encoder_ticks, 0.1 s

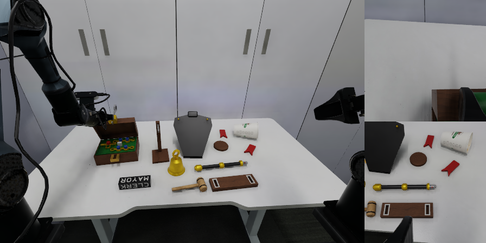R joints 3 -2 -26 2 69 -1, 97 -292 368, 78 9 -62, 11 -99 0, 100. L joints 1 119 -40 -6 -45 2, 450 335 180, 85 10 -52, 11 -99 0, 24. Camera -175 34 505, 87 -5 -48, -6 -100 0
2087,2030,1750,2068,2829,2031,100,2060,3399,1589,1979,1531,2073,24

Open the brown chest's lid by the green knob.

2087,2030,1750,2068,2829,2031,100,2066,3456,1492,1989,1503,2071,0
